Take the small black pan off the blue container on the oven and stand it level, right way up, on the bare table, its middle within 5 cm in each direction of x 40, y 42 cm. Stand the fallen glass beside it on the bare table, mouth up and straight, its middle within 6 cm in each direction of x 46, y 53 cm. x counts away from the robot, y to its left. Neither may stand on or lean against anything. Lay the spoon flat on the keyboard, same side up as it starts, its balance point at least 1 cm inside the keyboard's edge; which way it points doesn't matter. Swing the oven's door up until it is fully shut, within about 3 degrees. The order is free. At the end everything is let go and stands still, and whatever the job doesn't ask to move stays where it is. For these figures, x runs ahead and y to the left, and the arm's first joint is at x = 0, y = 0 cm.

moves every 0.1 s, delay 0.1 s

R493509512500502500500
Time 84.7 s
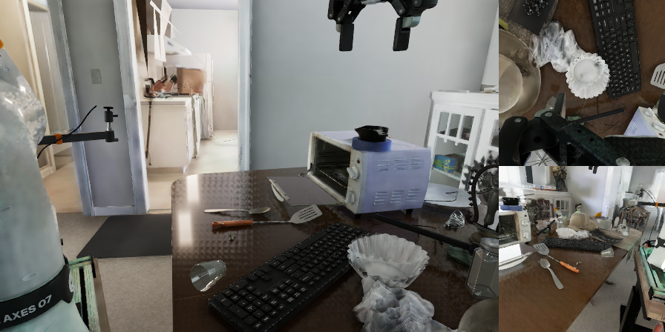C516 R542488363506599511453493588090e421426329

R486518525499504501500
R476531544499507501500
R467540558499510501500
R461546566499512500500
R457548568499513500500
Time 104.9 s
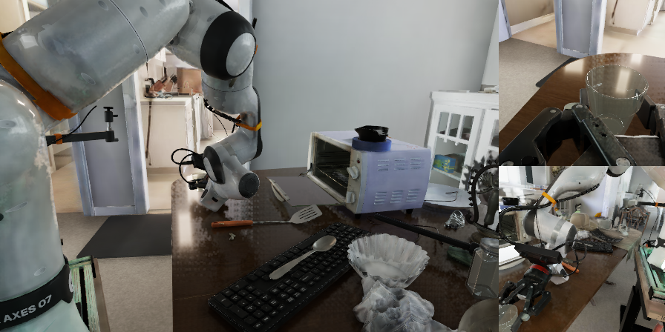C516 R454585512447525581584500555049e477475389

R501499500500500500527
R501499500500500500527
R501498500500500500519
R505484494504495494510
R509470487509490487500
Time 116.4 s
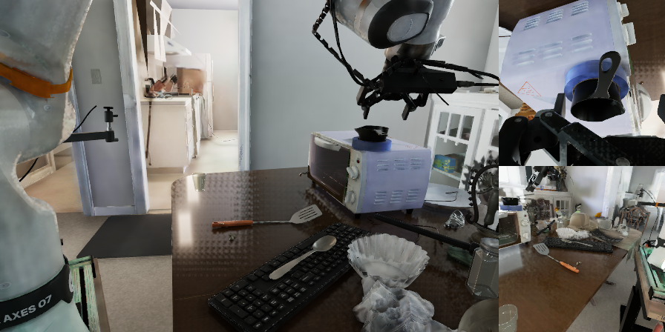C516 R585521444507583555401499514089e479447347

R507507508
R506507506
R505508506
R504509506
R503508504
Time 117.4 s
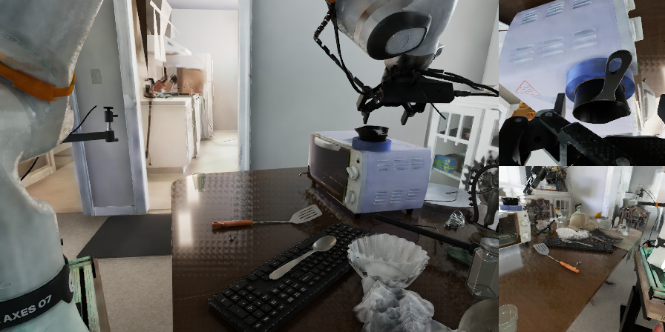C516 R587523447508582557401500514089e481450348

R499499498
R498500498
R498500498
R498500499
R498500499
R498500499
R498500499
R498500499
R498500499
R498500499
R498500499
R498500498
R498509504499503500460
R499518509499506500460
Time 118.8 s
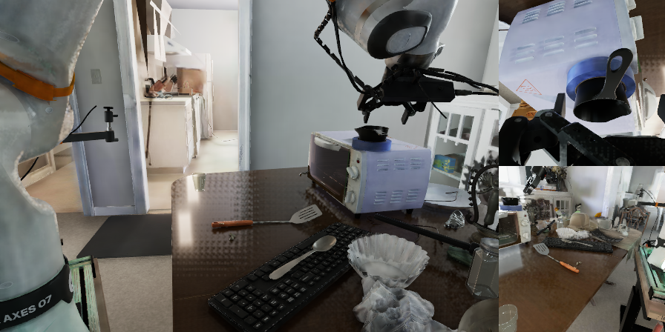C516 R587523447508582557401500514086e481450349

R499524514499507500460
R501527517500508500460
R503523514500506500460
R505518510500505499460
R507512506500504499460
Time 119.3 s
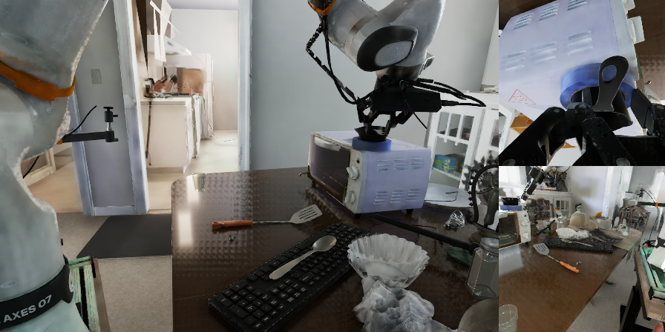C516 R586530451510582556402499518035e481451351

R507508503500503499465
R506506502500503499475
R506506503500503499476
R506506503500503499476
R506506503
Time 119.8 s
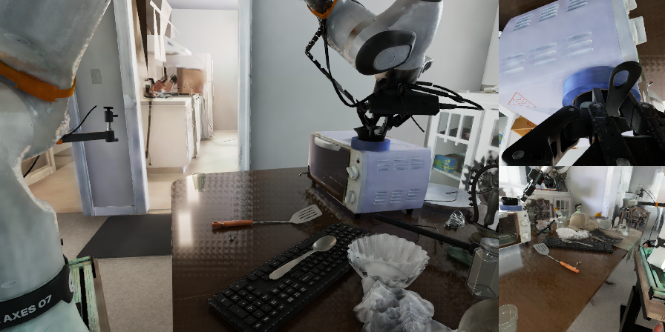C516 R586530451510582556402499519024e482451352

R505494502
R503483502
R501465502
R499449502500499500490
R472452504500493500490
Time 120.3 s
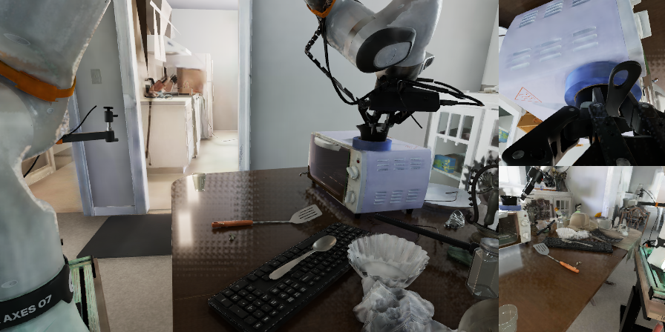C516 R588525452512582556402500521024e480450352

R447461506500487501490
R423480509500481501490
R408497507500477501490
R402509503499476501490
R400516500499476500490
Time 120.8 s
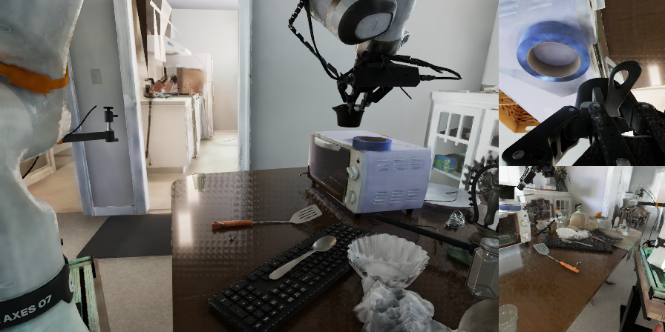C516 R566517458500581558400499501024e471442350

R401520498499477499490
R402522498499477499490
R404526497499478499490
R407528498499479498490
R409531498499479498490
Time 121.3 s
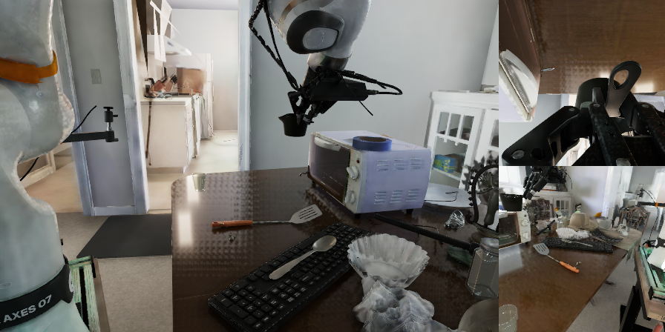C516 R531526463483581556404498474024e459435350

R412533499500480498490
R415535500500480498490
R417537502501481497490
R419538505501481497490
R419538506502481497490
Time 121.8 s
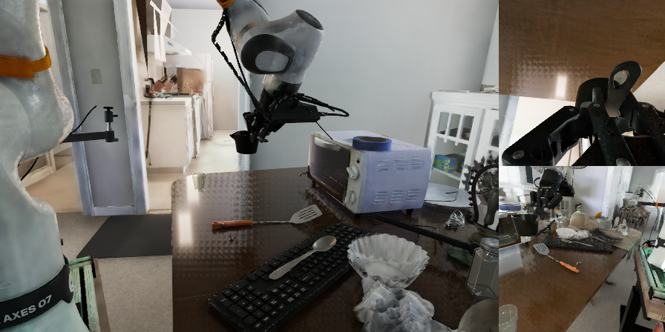C516 R499541464469582549413497451024e451432352

R421540507502482497490
R423541508502482497490
R431551508502484498490
R439560510503485499490
R459566509503489500490
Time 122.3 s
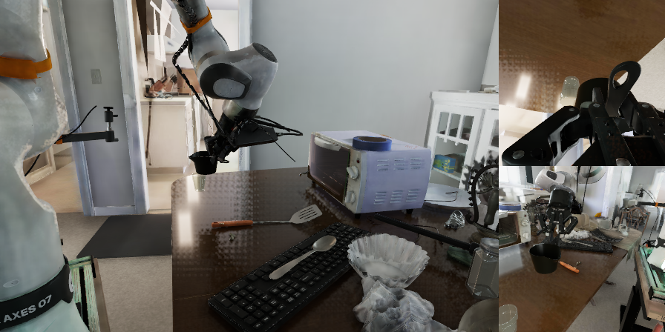C516 R471558466463583541425498434024e453434357

R476569508503493501490
R491560507503495501490
R499551508503497501490
R501537509503497501490
R501525512503497500490
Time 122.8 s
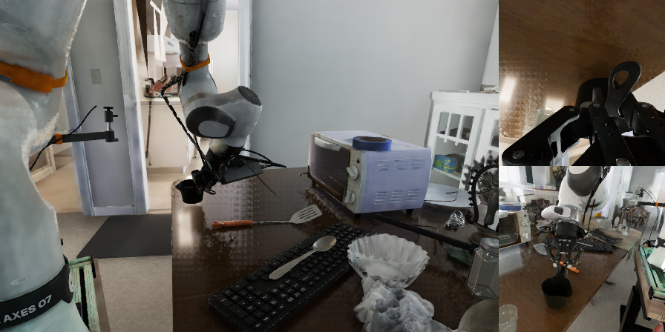C516 R465581465460583539427497431024e466442363

R501512514504497500490
R499506512503497499490
R498505509503497499490
R497504508502498499490
R497504507502498499490
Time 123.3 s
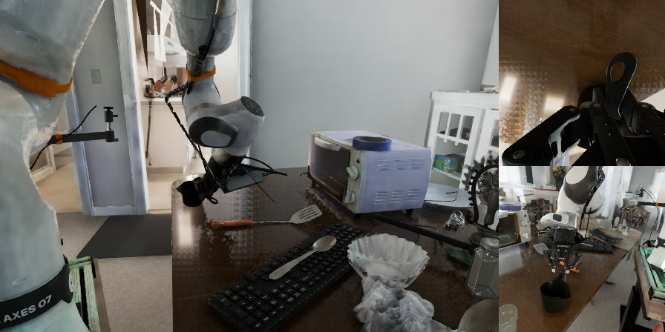C516 R466583466460582540428498431023e470446364

R497504507502498499490
R497504507502498500490
R497503507502498500490
R497503506
R498503506
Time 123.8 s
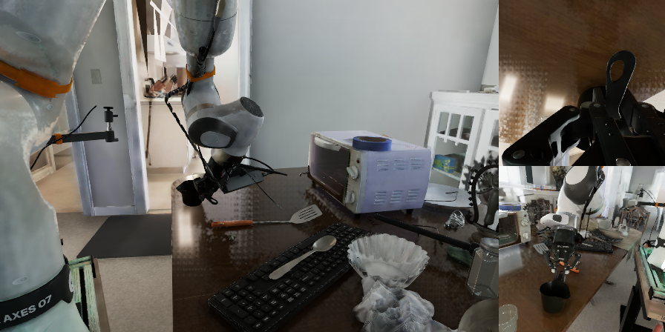C516 R466583467460582540428499431023e471446364

R498502505
R498502505
R498501504
R499500503
R499499502
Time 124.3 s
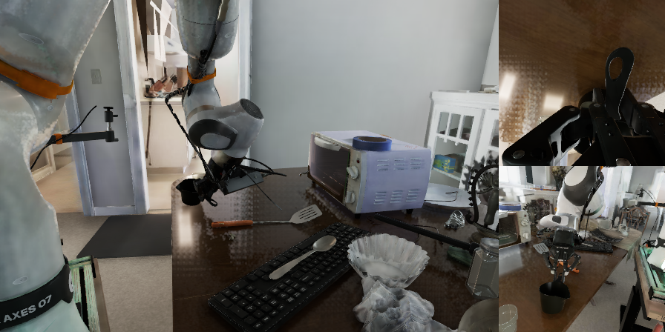C516 R466584468459582541429499430023e472447365

hold
hold
hold
R502497497499501500540
R504495494498502500540
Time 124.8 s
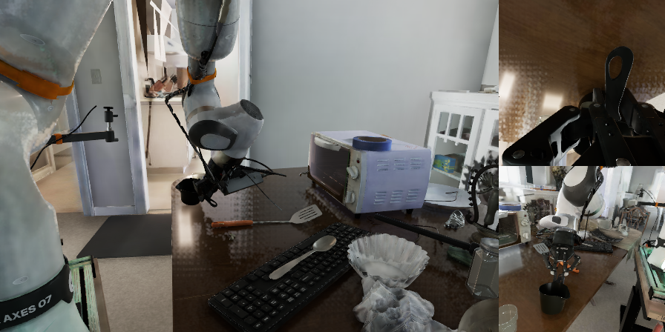C516 R466584468459582541429500430024e472448365

R504495494498502500540
R504495494498502500540
R506479491498502500540
R509463489498502500536
R512443485498502500527
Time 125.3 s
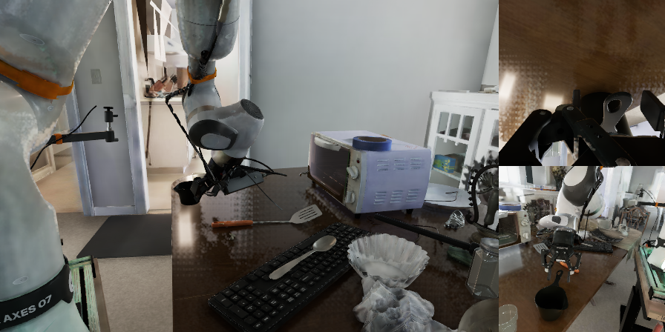C516 R467582468460582541429500430072e469445363

R512428481498502500517
R510430479498502500507
R506438478497502499500
R500461479497501499500
R496479482497501500500
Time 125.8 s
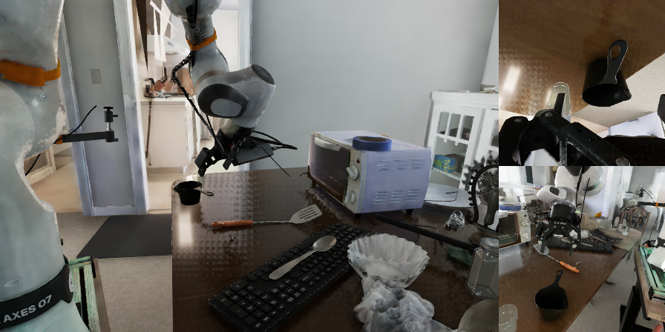C516 R473560466460582542429501430089e458436357

R494492485497502501500
R493497488498502502500
R494498491498502502500
R495497492498502502500
R497496494
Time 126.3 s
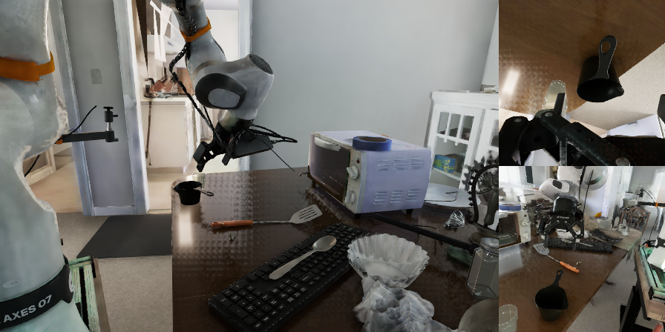C516 R471559463460583540428500430089e452433356

R498496496
R499497498
R499498499
hold
hold
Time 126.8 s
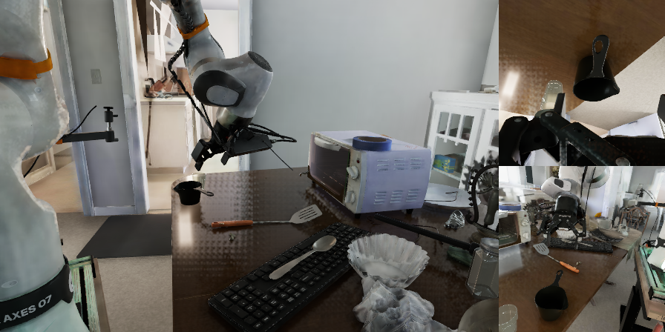C516 R471558462461583540428499431089e450432355

hold
hold
hold
hold
hold
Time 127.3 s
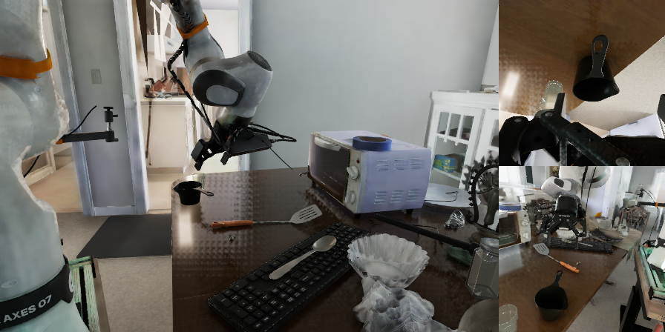C516 R471558462461583540428499431089e450432355

hold
hold
hold
hold
hold
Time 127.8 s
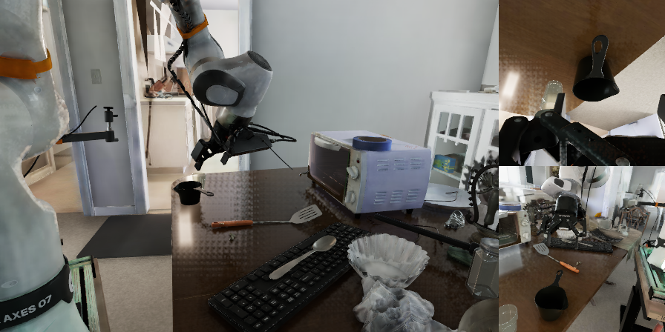C516 R471558462461583540428499431089e450432355

hold
hold
hold
hold
hold
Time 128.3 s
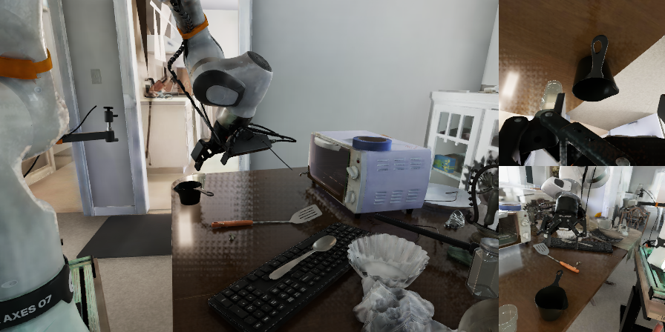C516 R471558462461583539428498431089e450432355

done
